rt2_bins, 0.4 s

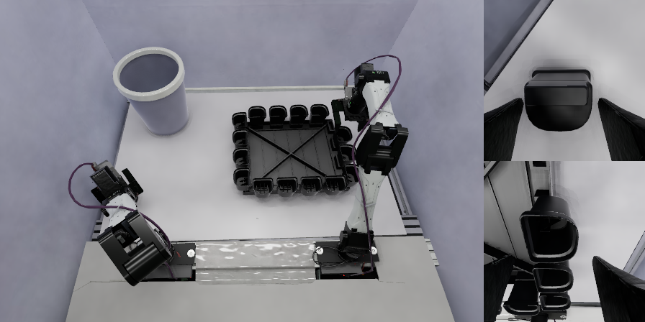R 443 -370 122, 13 1 -99, 2 -100 0, 86. L 207 480 50, 51 44 -74, 64 -77 -2, 81. Camera -169 45 960, 49 0 -87, -2 -100 -1

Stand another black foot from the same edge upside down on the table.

0 128 128 128 128 128 128 0 138 78 177 121 127 105 27
